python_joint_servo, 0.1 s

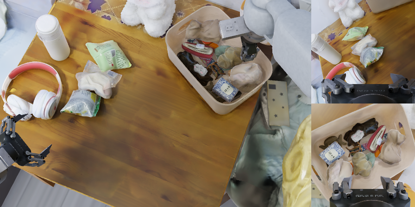R joints -147 -68 85 56 25 -11 -55, 696 -220 175, 27 0 -96, 93 25 26, 64. L joints 109 -26 -51 -126 -21 35 20, 429 296 169, 67 -27 -69, -67 -62 -41, 97. Camera 148 -17 1156, 35 2 -94, 5 -100 0
right.servo_j([-2.571, -1.180, 1.479, 0.978, 0.437, -0.197, -0.964])
right.gripper.move(0.064)
left.servo_j([1.901, -0.456, -0.889, -2.207, -0.368, 0.609, 0.356])
left.gripper.move(0.097)

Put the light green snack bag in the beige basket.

right.servo_j([-2.531, -1.111, 1.503, 1.080, 0.492, -0.352, -0.934])
left.servo_j([1.714, -0.257, -0.663, -2.133, -0.393, 0.552, 0.325])
left.gripper.move(0.096)
